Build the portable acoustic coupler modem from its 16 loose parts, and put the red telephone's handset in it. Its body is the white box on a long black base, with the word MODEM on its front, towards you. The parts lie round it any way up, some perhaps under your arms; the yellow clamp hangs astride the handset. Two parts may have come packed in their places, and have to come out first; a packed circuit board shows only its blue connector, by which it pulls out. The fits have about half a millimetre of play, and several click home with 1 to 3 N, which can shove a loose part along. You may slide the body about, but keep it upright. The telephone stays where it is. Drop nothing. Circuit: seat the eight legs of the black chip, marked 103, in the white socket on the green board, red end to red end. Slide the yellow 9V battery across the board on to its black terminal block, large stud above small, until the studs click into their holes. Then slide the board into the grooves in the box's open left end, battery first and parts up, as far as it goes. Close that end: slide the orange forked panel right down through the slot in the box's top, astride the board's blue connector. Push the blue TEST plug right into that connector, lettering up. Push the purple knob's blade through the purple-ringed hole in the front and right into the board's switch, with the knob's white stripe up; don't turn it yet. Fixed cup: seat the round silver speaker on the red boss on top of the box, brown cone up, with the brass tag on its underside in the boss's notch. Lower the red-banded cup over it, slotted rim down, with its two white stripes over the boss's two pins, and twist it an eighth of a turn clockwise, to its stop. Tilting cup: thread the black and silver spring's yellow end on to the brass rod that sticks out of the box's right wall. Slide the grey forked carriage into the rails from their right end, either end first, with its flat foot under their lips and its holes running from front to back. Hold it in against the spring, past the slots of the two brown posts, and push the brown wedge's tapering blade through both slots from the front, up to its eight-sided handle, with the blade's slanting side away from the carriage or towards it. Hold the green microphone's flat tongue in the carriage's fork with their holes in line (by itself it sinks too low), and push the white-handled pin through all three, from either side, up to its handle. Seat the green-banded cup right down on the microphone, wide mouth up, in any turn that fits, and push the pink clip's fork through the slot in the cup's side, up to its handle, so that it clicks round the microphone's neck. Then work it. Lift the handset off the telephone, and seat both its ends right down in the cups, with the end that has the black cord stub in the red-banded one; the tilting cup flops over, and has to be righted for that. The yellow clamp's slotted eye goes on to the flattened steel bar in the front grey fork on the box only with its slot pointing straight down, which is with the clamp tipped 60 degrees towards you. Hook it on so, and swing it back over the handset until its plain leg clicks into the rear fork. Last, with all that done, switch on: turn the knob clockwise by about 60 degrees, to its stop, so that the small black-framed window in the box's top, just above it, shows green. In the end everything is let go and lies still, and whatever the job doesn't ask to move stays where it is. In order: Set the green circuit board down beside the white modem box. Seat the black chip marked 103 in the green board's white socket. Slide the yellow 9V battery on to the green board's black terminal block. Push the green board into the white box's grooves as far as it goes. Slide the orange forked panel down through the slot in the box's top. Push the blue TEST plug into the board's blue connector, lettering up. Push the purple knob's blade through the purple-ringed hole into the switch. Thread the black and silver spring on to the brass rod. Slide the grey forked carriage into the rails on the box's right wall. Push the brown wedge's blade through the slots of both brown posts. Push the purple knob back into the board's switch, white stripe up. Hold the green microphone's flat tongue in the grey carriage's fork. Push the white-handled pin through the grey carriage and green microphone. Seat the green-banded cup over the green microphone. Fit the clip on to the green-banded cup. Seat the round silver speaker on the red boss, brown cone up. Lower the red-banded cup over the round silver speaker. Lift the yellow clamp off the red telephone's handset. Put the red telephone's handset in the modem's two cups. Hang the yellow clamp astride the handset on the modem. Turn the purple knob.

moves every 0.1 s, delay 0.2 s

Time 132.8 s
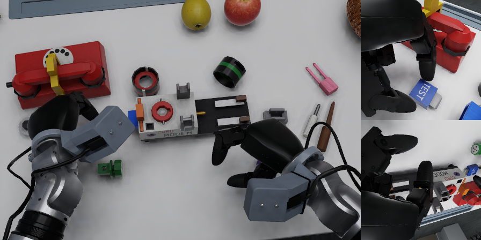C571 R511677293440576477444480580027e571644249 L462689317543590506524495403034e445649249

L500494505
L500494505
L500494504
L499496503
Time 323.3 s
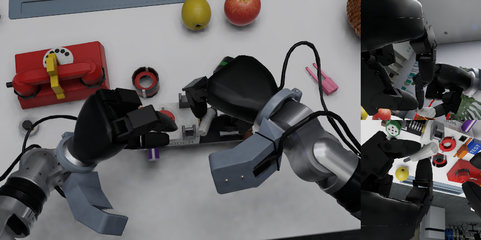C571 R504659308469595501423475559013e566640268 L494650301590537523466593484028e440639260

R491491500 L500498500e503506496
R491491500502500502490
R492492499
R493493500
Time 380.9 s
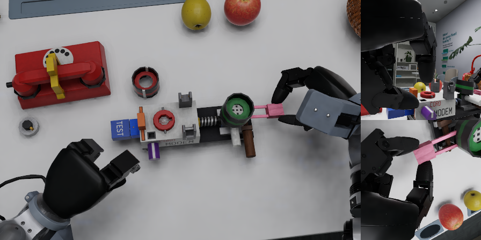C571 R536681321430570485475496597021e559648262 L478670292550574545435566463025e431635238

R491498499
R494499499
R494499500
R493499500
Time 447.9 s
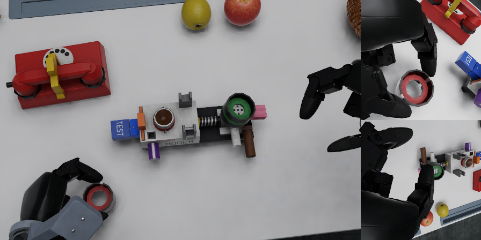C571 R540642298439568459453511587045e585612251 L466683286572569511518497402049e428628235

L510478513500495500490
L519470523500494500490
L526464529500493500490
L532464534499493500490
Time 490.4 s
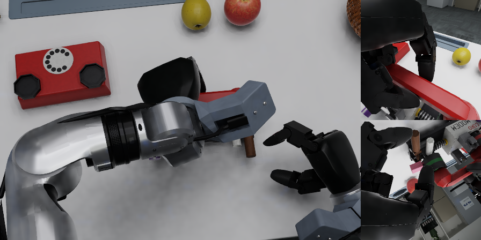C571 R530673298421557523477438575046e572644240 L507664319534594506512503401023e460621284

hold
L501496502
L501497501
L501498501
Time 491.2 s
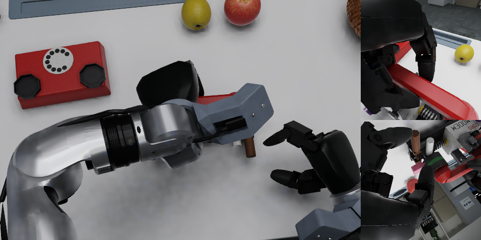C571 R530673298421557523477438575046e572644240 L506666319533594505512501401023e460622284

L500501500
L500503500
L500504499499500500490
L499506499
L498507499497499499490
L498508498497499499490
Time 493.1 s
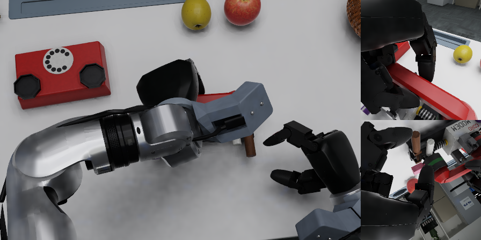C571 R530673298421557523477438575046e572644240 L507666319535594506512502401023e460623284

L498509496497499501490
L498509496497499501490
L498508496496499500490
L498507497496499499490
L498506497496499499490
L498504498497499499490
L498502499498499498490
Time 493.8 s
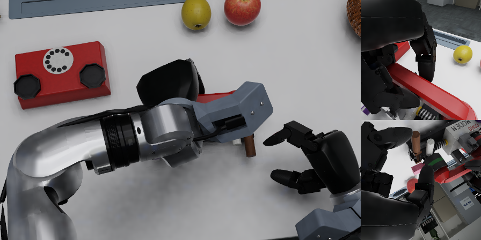C571 R530673298421557523477438575046e572644240 L507666319535594504512500401023e460623284

L498501500
L498500501
L499499501
L499498501499499498490
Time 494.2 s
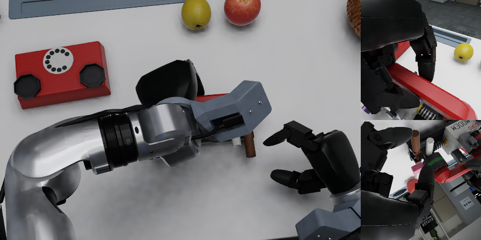C571 R530673298421557523477438575046e572644240 L507666319536593503512499401023e460622283

L499497502
L499499501
L499501501
L499503500
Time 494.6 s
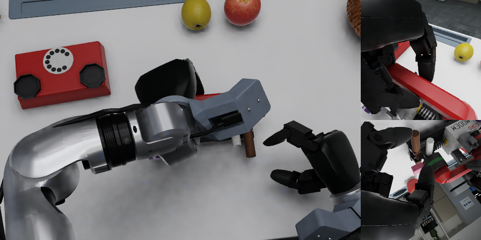C571 R530673298421557523477438575046e572644240 L507666319537593503512498401023e459622283

L499504500499500500490
L498505500
L498507499e499508497
L498506499e499509497
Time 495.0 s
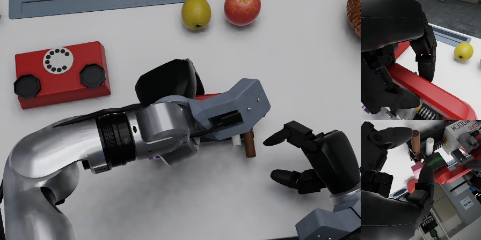C571 R530673298421557523477438575046e572644240 L507666319537593502512498401023e459623283

L498506500499499500490
L498506499
L498507499
L498507499
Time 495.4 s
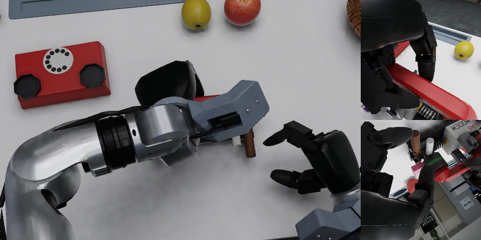C571 R530673298421557523477438575046e572644240 L507667319538593502512498401023e459624283

L498507498
L498507498
L498507498
L498507498
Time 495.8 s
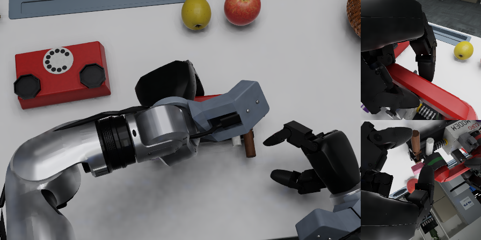C571 R530673298421557523477438575046e572644240 L507667319538593502512498401023e459624283

L498507498
L498507498
L498507498
L498507498
L498507498
L498507498
L498507498
L498507498
L499504499499500500518
L500501500501501500518
L500501500501501500513
L499502499499501500510
L497494498499500500508
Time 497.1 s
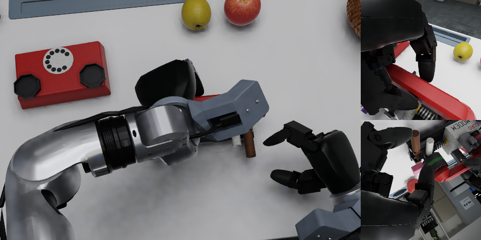C571 R530673298421557523477438575046e572644240 L507667320538592504511500401029e459624283

L496487498499500501506
L486482495498499499505
L476482494498499498505
L465490491498498497505
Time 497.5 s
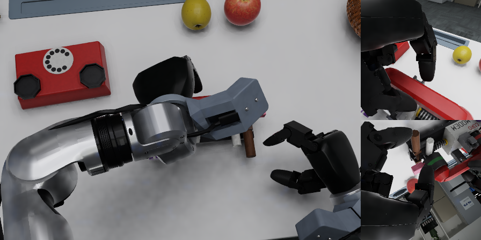C571 R530673298421557523477438575046e572644240 L505663320538593504511500401031e456622282

L465498488498499496505
L469504487497499495505
L468504489498500495505
L467505489498500494505
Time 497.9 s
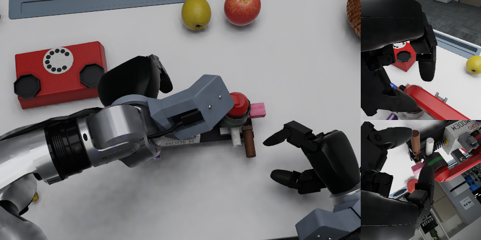C571 R530673298421557523477438575046e572644240 L491660317540592505515499401032e445619277

L463506489499499495505
L465507488499499495505
L464507488499499495505
L463508488498499495500
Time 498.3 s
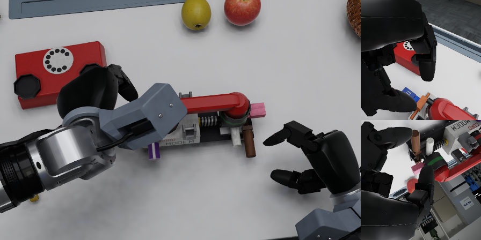C571 R530673298421557523477438575046e572644240 L478661314545589507518498402032e434616267

L475506491498500496500
L476507491498500496500
L470509489498499496500
L459510487498497496500
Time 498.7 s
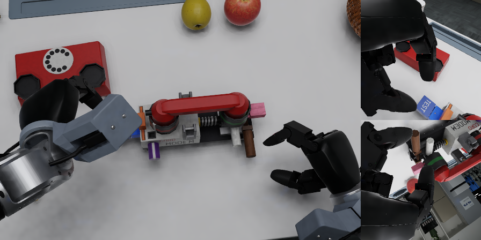C571 R530673298421557523477438575046e572644240 L468661311549587507519497402032e428612257

L472507491499499497500
L472507491499499496500
L467510488498498495500
L456511485498496495500
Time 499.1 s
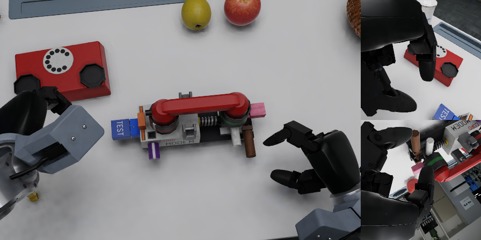C571 R530673298421557523477438575046e572644240 L456664308553584508521496402032e426609249

L469508489498497496500
L469508489499497496500
L466510486498496495500
L460512484497495496500
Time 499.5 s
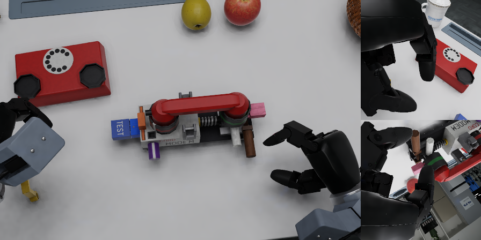C571 R530673298421557523477438575046e572644240 L447665305557581510523496403032e425608246

L466509487498496496500
L473511488498495496500
L479514489498495496500
L483515489497495496500
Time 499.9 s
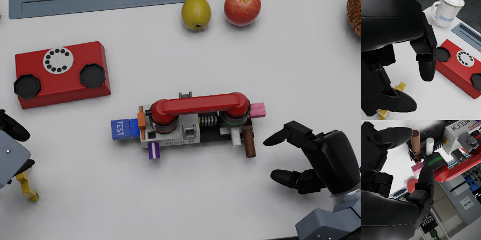C571 R530673298421557523477438575046e572644240 L437668301561578511525494403032e425609244

L484513490497496497500
L485511490497496498500
L486510490497496499500
L487510490497496499500
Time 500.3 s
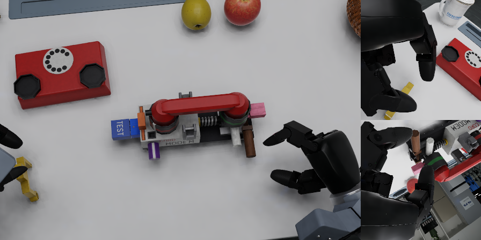C571 R530673298421557523477438575046e572644240 L435671300564576512526493404032e425612245

L487510490497496499500
L487510490497496498500
L487508491497496499500
L489506492498496500500
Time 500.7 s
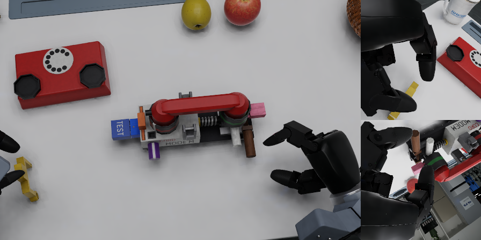C571 R530673298421557523477438575046e572644240 L433673299566574513527492404032e425614245

L491505492498496501500
L492505492497497501500
L492505493497497500500
L492505492497497500500
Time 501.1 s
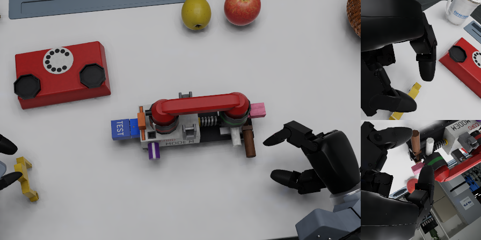C571 R530673298421557523477438575046e572644240 L432674298566574514528493404032e425615245

L493503494498497501500
L496501497
L498500499
L498501499
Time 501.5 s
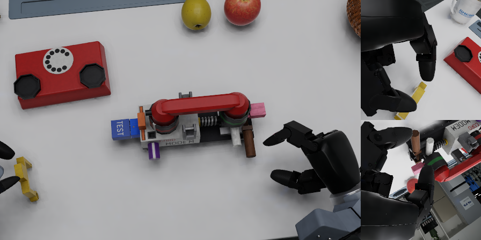C571 R530673298421557523477438575046e572644240 L431675297566574513530490405032e425615244

hold
hold
hold
hold
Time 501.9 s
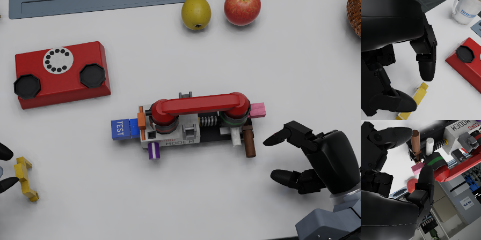C571 R530673298421557523477438575046e572644240 L431675297565574514531490405032e425615244

L502505500500501499496
L504509500
L505511500
L505509499
L504507499
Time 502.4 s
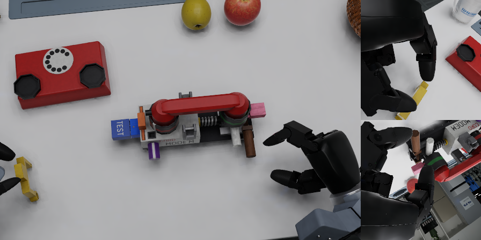C571 R530673298421557523477438575046e572644240 L431677297566574514531490405032e425616245

L504507499
L504508499
L504509499
L504507500
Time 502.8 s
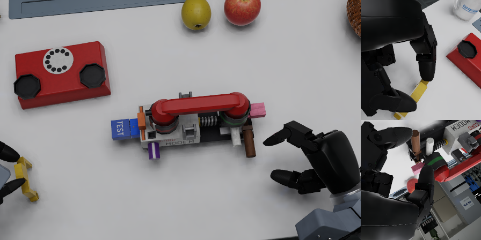C571 R530673298421557523477438575046e572644240 L432679297566574514531490405032e426618245

L503505500
L502503499
L502502499
L502501499
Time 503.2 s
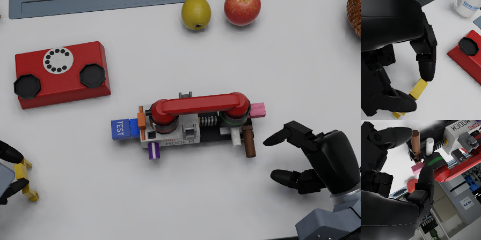C571 R530673298421557523477438575046e572644240 L433681297566574514531490405032e426619246

L502501499
L502501499
L502501499
hold
L501501500499500500479
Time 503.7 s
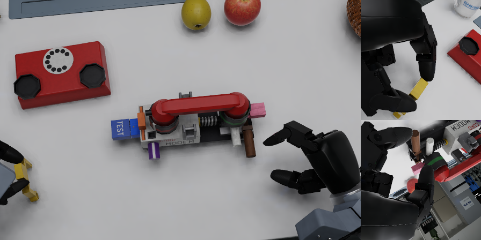C571 R530673298421557523477438575046e572644240 L433681297566574514530490405032e426620246

L501501500499500500479
L500500500499500500484
L500500500500500500488
L500500500500500500488
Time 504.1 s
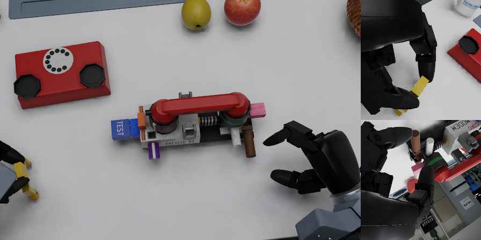C571 R530673298421557523477438575046e572644240 L433681297566574513530490405025e426619245

L500500500500500500488
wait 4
L504491501502500500490
L509483501503501501490
L521477502511502502490
L531477503517503502490
L527484502514503501490
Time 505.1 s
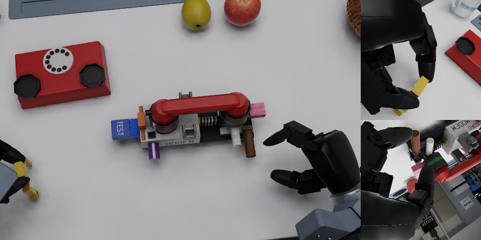C571 R530673298421557523477438575046e572644240 L435677297565575516530494405025e425616245

L529485502514503501490
L531484503515503502490
L532485502514503502490
L534484502514503502490
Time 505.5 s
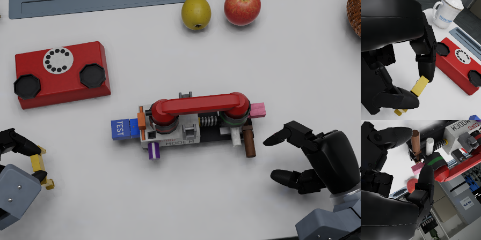C571 R530673298421557523477438575046e572644240 L445672298563573527527512404025e425614244

L536483503516503502490
L538482503516504502490
L539482503516504502490
L540481503517503502490
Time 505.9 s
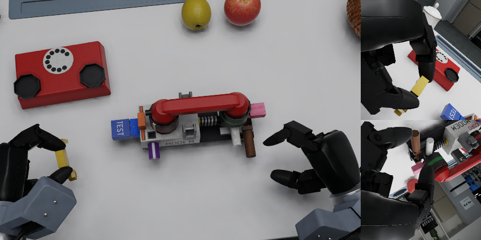C571 R530673298421557523477438575046e572644240 L456667299561570536523527407025e425615245

L541481503516504501490
L541480503516504501490
L541480503517504502490e507525504
L540481502517503502490e508529503
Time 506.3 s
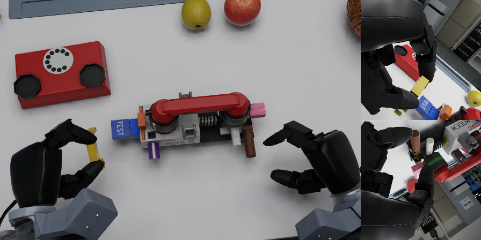C571 R530673298421557523477438575046e572644240 L469662300560565545519543412025e426621247

L539478503518503502490
L540475505520503502490
L537479502517503502490
L537481501518503502490e520532504
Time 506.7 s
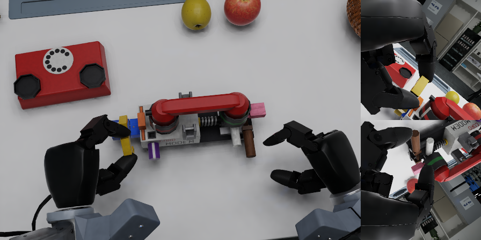C571 R530673298421557523477438575046e572644240 L483658302560559554515559420025e430630249

L535483500518503502490e522532501
L532482502518503501490
L525484504517502502490
L522489501514503501490
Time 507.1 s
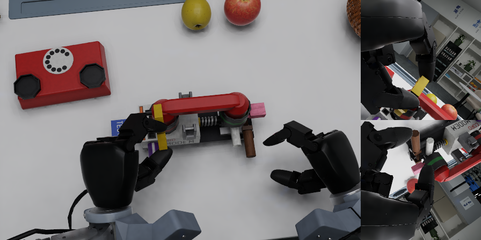C571 R530673298421557523477438575046e572644240 L495654303560550562510572432025e437640252

L520492499512503501490e516517496
L517493498510503500490e514516492
L514491499510502499490
L509492500508502499490
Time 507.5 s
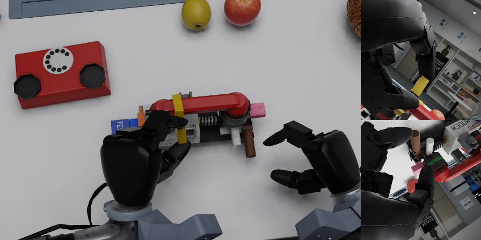C571 R530673298421557523477438575046e572644240 L501653303559545567506580441025e442645253

L507497498504501498490
L506499498503501497490e506508490
L506500497503502497490e507509488
L504498498503502497490
